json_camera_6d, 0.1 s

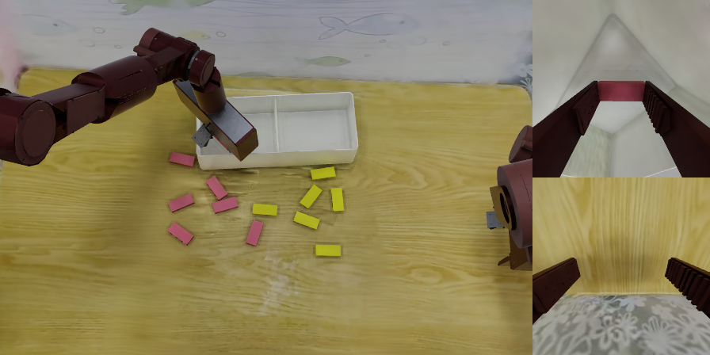R 408 97 1099, -1 35 94, 5 -94 35, 92. L -80 -76 1212, 4 28 96, -68 -69 23, 44. Camera 1143, 0 -35 -94
{"right": {"position": [0.408, 0.097, 1.099], "rotation": [-0.999, -0.048, 0.007, 0.047, -0.935, 0.351], "gripper": 0.092}, "left": {"position": [-0.080, -0.076, 1.212], "rotation": [-0.728, 0.667, -0.159, -0.684, -0.692, 0.229], "gripper": 0.044}}

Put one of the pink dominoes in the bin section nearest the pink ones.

{"right": {"position": [0.410, 0.096, 1.098], "rotation": [-0.999, -0.048, 0.007, 0.047, -0.936, 0.350], "gripper": 0.092}, "left": {"position": [-0.082, -0.076, 1.213], "rotation": [-0.727, 0.670, -0.150, -0.685, -0.693, 0.224], "gripper": 0.037}}
